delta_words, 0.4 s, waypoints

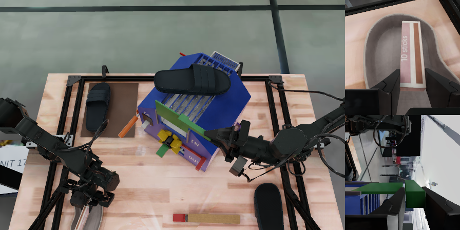R 88 631 243, -95 0 30, 0 -100 1, 16. L -315 970 93, -20 75 -63, -95 0 30, 24. Camera 1020, -1 90 43, 100 1 0

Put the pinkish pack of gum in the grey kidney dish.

R tipaway 0 close 12 L down 23 near 1 tipaway 0 close 13
